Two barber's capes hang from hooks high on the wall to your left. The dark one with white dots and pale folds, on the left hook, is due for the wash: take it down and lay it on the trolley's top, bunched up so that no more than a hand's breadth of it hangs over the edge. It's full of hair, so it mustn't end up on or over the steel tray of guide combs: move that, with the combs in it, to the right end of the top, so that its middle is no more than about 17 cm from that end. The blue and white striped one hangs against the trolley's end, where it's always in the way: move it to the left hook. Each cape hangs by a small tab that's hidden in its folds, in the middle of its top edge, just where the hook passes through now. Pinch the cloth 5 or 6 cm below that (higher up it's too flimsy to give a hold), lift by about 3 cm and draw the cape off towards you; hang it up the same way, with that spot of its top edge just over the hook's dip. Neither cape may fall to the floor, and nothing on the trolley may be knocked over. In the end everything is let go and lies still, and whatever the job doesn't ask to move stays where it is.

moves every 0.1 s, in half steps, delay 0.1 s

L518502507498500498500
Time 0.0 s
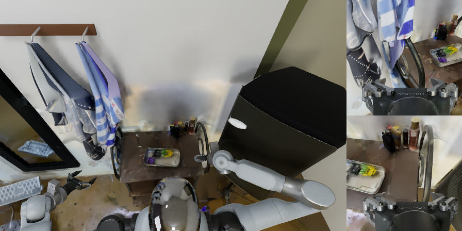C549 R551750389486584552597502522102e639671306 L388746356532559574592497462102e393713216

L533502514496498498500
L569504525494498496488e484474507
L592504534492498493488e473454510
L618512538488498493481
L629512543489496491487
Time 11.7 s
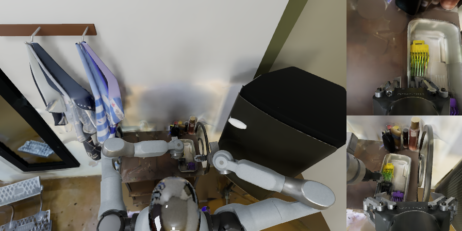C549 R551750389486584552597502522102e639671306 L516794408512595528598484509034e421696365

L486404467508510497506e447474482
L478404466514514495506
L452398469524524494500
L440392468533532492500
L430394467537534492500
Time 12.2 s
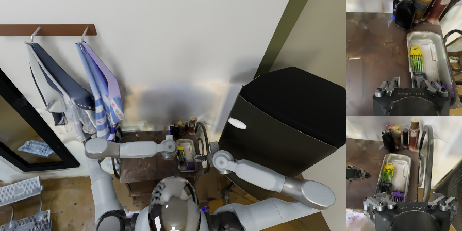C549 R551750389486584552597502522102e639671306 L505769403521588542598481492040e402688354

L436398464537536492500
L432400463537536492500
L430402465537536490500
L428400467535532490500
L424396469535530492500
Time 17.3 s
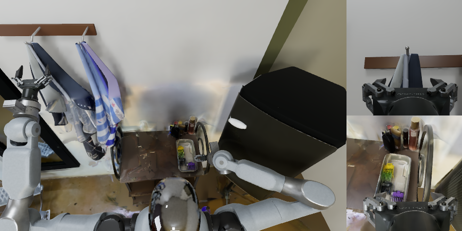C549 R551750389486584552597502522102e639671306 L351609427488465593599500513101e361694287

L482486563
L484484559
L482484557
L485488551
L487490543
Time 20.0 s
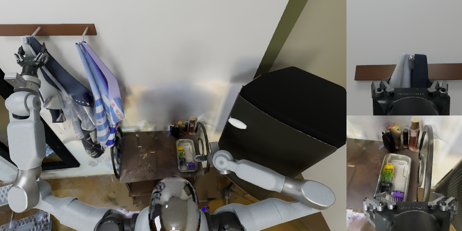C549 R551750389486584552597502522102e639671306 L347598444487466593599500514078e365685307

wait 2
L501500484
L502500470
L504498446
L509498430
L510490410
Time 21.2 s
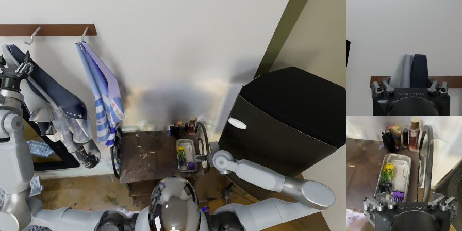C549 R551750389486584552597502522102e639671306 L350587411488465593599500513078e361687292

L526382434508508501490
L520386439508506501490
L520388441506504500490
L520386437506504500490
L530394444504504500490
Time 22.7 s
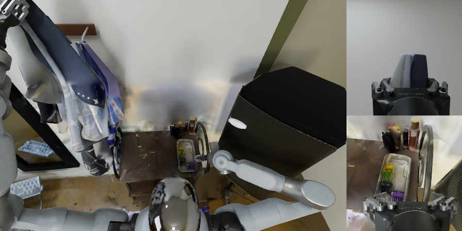C549 R551750389486584552597502522102e639671306 L408523382499454589600499500078e382637281

L630484511
L631496517
L633506521
L618540536494500502490e544464497
L607564545492500503490e536472496
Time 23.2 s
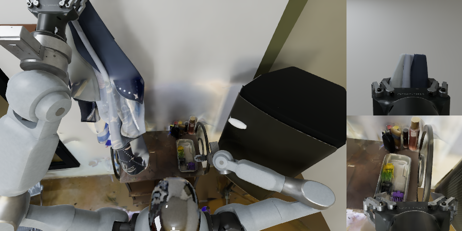C549 R551750389486584552597502522102e639671306 L441523386500455589600498500078e393626281

L569594555490498503490
L546616561488498501490
L520626563488498501490
L512622559488500503490
L501604548490500501490
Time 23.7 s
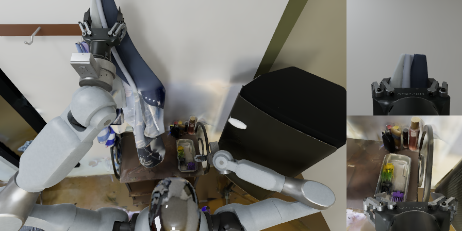C549 R551750389486584552597502522102e639671306 L451548399499462592600499500077e393626282

L501588542492500501490
L500566530494500502490
L498550524494498502490
L497526514
L497512508
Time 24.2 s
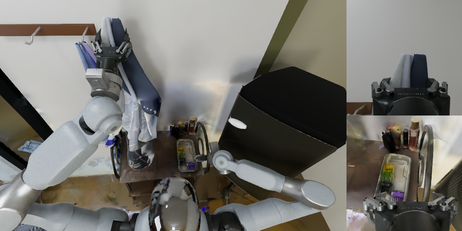C549 R551750389486584552597502522102e639671306 L452562405499466594600499501077e389629284

L496506506
L496504506
L496504506
L498504504
hold
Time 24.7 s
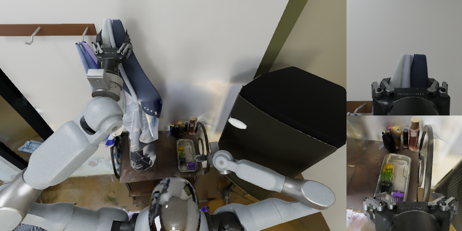C549 R551750389486584552597502522102e639671306 L452562405499466594600499501077e389629284

hold
hold
hold
hold
hold
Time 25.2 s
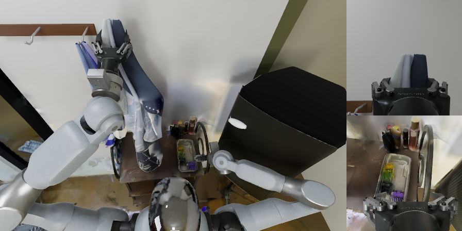C549 R551750389486584552597502522102e639671306 L451562405499466594600499501077e389629285

hold
hold
L499514508
L499530514498500500490
L496558528494500500490
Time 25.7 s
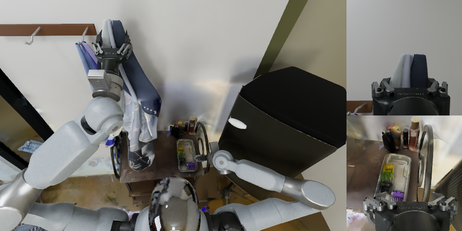C549 R551750389486584552597502522102e639671306 L451565407499467594600499501077e388630285

L496572536492502499490
L495596548490502501490
L497608552490500501490
L498620556490500501490
L498620556490502501490e479530539
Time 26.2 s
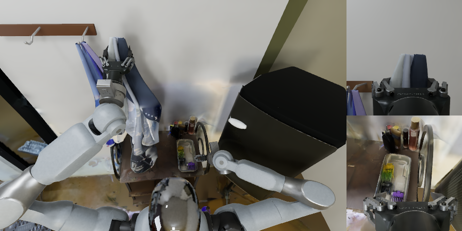C549 R551750389486584552597502522102e639671306 L449588418499473596600499501077e384635290

L496620558488500499490e479530543
L498618556488500499490
L503612552490502499490
L494616556490502499490
L496620556490502501490
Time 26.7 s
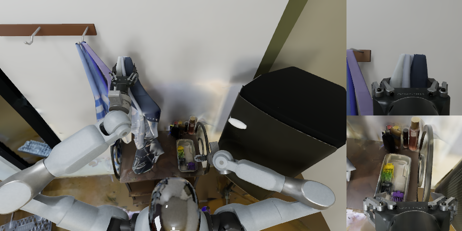C549 R551750389486584552597502522102e639671306 L448617433499482598600499501077e381641300

L496618554488500501490
L497622550486500499490
L497620546486500499490e493530542
L498624536484502501490e491534540
L498624528482502499490
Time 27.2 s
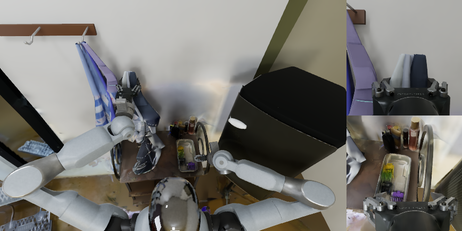C549 R551750389486584552597502522102e639671306 L446647445499493600600499501077e380646308

L501624518482500499490
L501632512478500499490
L502630502476502500490
L502626496476502500490e491530519
L501630492474500498490e492532524
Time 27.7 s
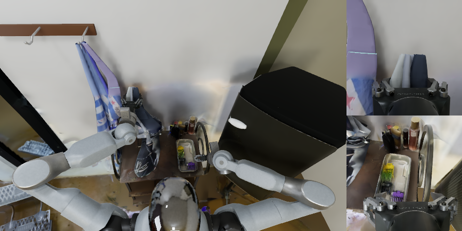C549 R551750389486584552597502522102e639671306 L445679447499512599600499501077e379651315

L505628492474500498490
L507624492476500498490
L503628492476500500490
L503630488474502500490
L503626486472502498490e500528526
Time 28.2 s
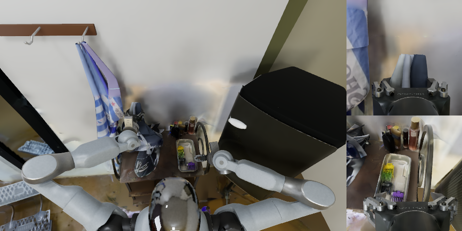C549 R551750389486584552597502522102e639671306 L446711445499533594600498501077e379657321

L501614486474500498490e500528526
L501600488478500499490
L501594486478500501490
L499598482476500500490
L499598480476500498490
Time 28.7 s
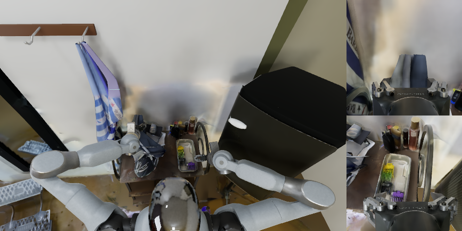C549 R551750389486584552597502522102e639671306 L446738441500553585600498501077e381661327

L499598480476500498490
L499596484474500500490
L499594486474500500490
L496574496480498501490e508526527
L496560500484498499490e507526522
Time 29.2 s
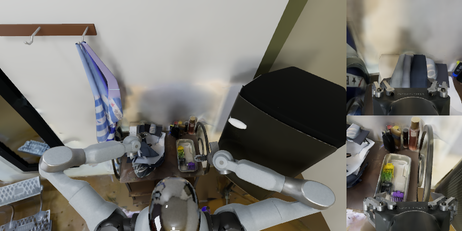C549 R551750389486584552597502522102e639671306 L446761437500570572600498502077e384665333

L502544504488500497490
L500538506488500499490
L499538508488500501490
L499536510488500499490
L499536510488500499490
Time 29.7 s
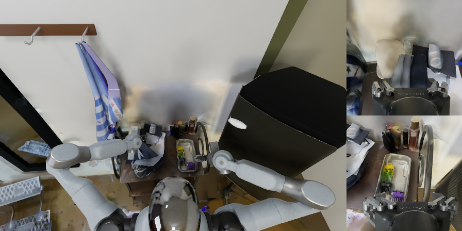C549 R551750389486584552597502522102e639671306 L446772438501577563600498502077e387668339

L499534514488498499490
L501534514488500499490
L499534516488500499490
L497534514490498499490
L499530514490498499490
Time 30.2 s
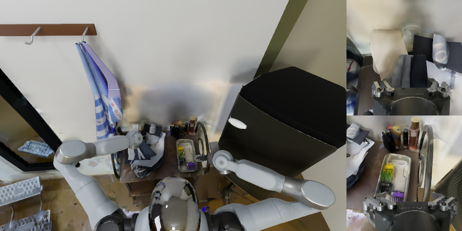C549 R551750389486584552597502522102e639671306 L446781440501583555600498503076e391670344

L499520508494500500490
L498508504
L500504498
L500504498
L500504498
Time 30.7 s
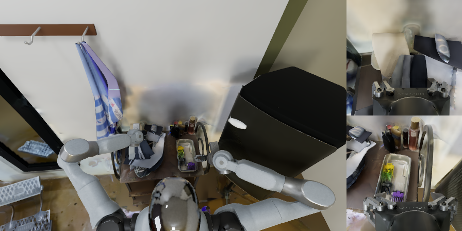C549 R551750389486584552597502522102e639671306 L446783442501585553600498503076e393672346

L500504498
hold
hold
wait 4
L500500498500500500526
L500500498500500500526
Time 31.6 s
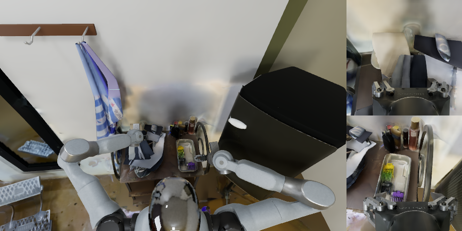C549 R551750389486584552597502522102e639671306 L446784442501585553600497503078e393672346

L500500500500500500523
L500498500500500500507
hold
hold
hold
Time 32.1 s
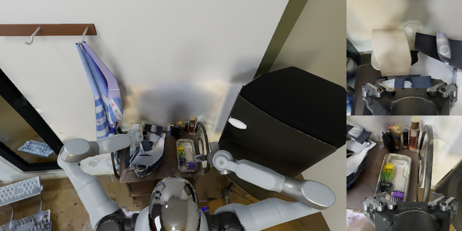C549 R551750389486584552597502522102e639671306 L446784441501585553600497503101e392671345

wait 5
L503484492
L505468484
L510440475
L514424465
L519410461
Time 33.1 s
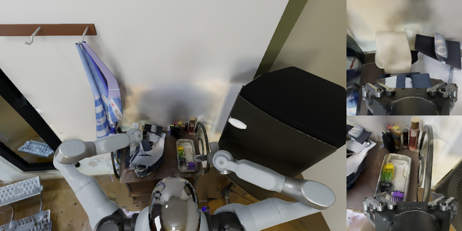C549 R551750389486584552597502522102e639671306 L446773436500585553600498504101e389668340

L519412457504504498500e463484453
L517404457512508497500e450494439
L517402453516510495500
L520388447524516494500
L520378445532522494500
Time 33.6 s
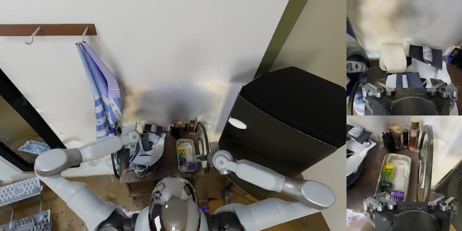C549 R551750389486584552597502522102e639671306 L448748426505578562600496497101e377666323

L518378439537522492500
L520376437537522492500
L518376439537524492500
L516372445539522493500
L503372450539518491500
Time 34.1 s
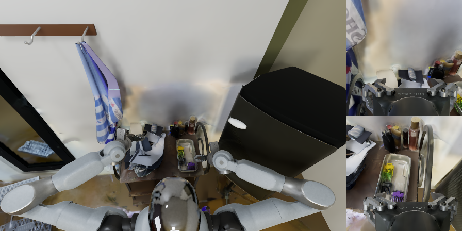C549 R551750389486584552597502522102e639671306 L450717412523553582597494477101e364681296

L497368456539518491500
L480368465537514492500
L470366472537510492500
L457366483535506492500
L447370490533504492500
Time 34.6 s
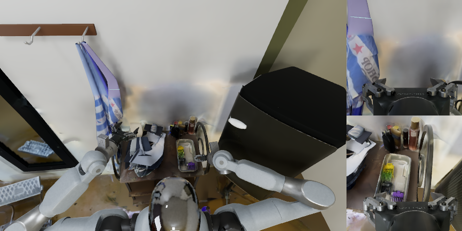C549 R551750389486584552597502522102e639671306 L445684403536523590593497463101e361704278

L432372503533502490500
L421378509531498490500e505518478
L413384516527494490500e501498484
L410390522525494492500
L406392526523494489500
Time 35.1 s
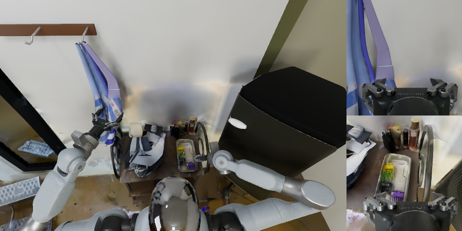C549 R551750389486584552597502522102e639671306 L427654406537496593593500463101e362711273

L406390524525494490500
L404388524525492490500
L404392524525492490500
L414400520523494491500
L423414519518494493500
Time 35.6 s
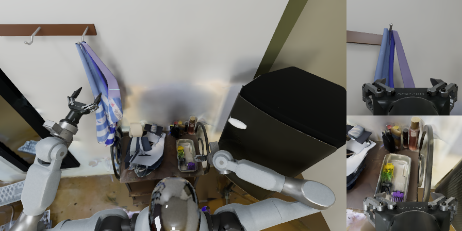C549 R551750389486584552597502522102e639671306 L406628411531474591595500468101e362707276

L443438514512496495500
L457458511508498497500
L478480507
L490494503
hold
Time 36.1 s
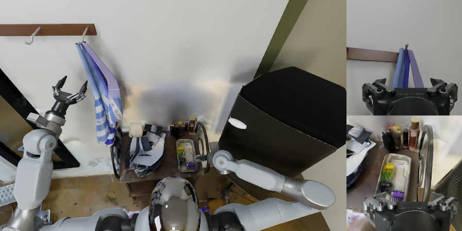C549 R551750389486584552597502522102e639671306 L398618413529467590595500469101e361703279

hold
L503492516
L508486531
L516482555
L517478573500498498500
L519478575
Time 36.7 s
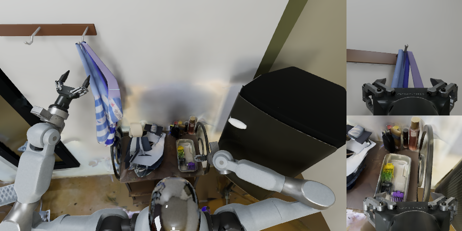C549 R551750389486584552597502522102e639671306 L401614422529466589595500469101e361694284

L513480571
L510480565
L510480563
L510480561
L510480561
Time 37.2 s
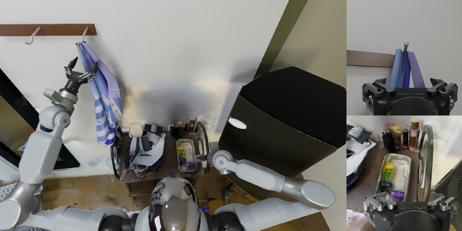C549 R551750389486584552597502522102e639671306 L406608438529466590595500469101e363680294

L505484552
L503488544
L498494524500498500460
L499500510500500500460
L498502502500500500460
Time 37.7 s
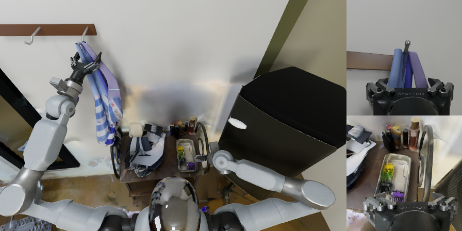C549 R551750389486584552597502522102e639671306 L408605447528466590595500470076e365672300

L498502502500500500460
L498500502500500500460
L498500502500500500460
L498500500500500500460
L500484500
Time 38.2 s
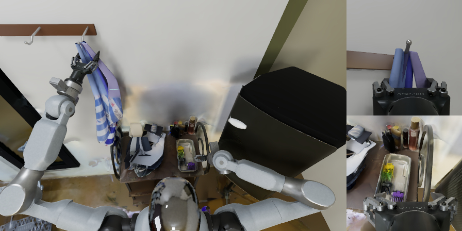C549 R551750389486584552597502522102e639671306 L408605447528466590595500470074e365672301

L500470500
L500456498
L498448494
L500462494
L498480494
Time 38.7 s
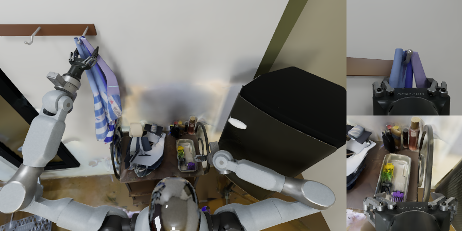C549 R551750389486584552597502522102e639671306 L407599448528467590595500470074e367669302

L500492496
L500492496
L500492496
L502492494
L502492496
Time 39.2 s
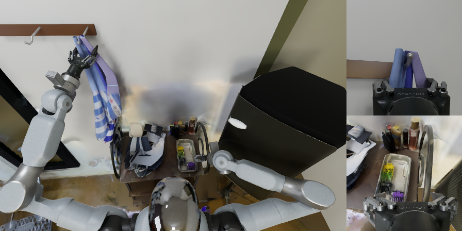C549 R551750389486584552597502522102e639671306 L407598447528466590595500470074e367669302

L502494496
hold
hold
hold
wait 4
L499500484
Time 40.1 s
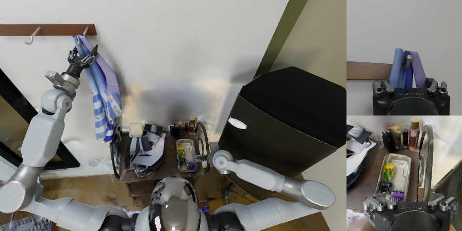C549 R551750389486584552597502522102e639671306 L408598447528466590595500470074e366670301

L500500468
L502500442
L507500424
L502498410
L498498406
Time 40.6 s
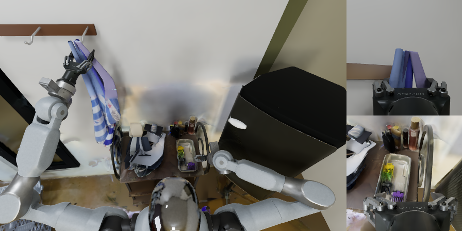C549 R551750389486584552597502522102e639671306 L407598432528466590595499470074e363677295

L461500423
L432500443
L396500471
L381498486
L372498496
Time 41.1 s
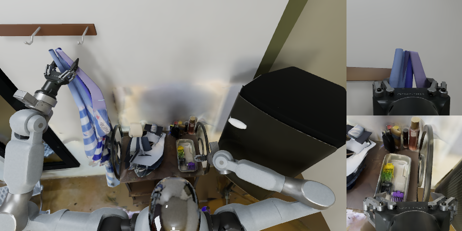C549 R551750389486584552597502522102e639671306 L390598419530466589595501469074e361686287

L370500495
L370500495
L370500495
L391500519
L413502540
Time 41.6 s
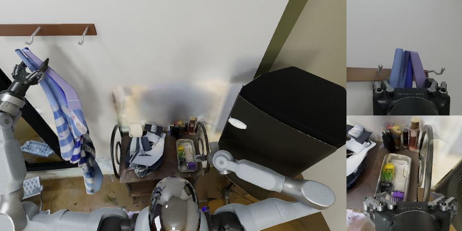C549 R551750389486584552597502522102e639671306 L362597418529465589595500469074e361685289

L452510565
L471508574
L489508571
L490508561
L486510553
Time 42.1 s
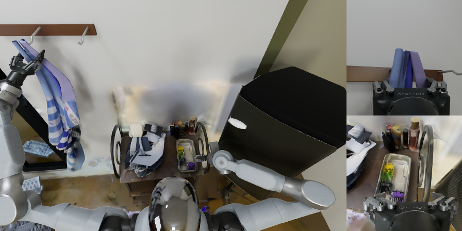C549 R551750389486584552597502522102e639671306 L356597434529465589595500469074e364675297

L490508553
L493512546
L493518540
L490532523
L495538512
